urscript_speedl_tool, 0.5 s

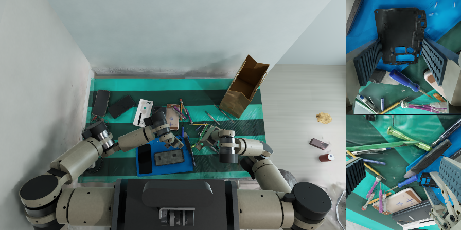R 155 1126 225, -18 97 13, -62 0 -79, 75. L 24 1210 233, 15 98 16, -72 0 69, 46. Camera 1226, 1 95 30, 100 -1 0

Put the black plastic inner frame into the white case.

speedl(in_tool([0.000, 0.000, 0.000, 0.00, 0.00, 0.00]), a=5) # right
rq_move(0) # right
speedl(in_tool([-0.009, 0.012, -0.044, -0.05, 0.00, -0.11]), a=5) # left
rq_move(163) # left
